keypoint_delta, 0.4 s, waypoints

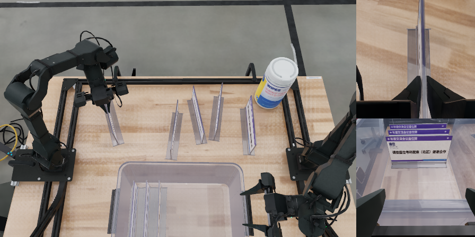R 196 849 125, -88 47 1, 1 0 100, 80. L -260 922 488, 14 89 -44, -95 0 -32, 4. Camera 1037, 0 90 44, 100 0 0

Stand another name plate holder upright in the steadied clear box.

R499502501507511500504507500 L494432467549503522540494519
